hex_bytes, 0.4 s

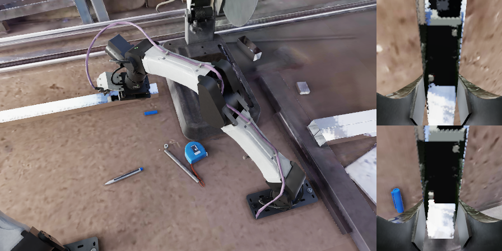R -169 660 565, -34 91 24, -24 -33 91, 40. L -794 647 395, -43 88 20, -24 -33 91, 40. Camera 717, 0 84 54, 100 0 0

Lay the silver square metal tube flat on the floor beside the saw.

7F17D18888077FF7F8FFF7DF7D28818067FD80CFFF
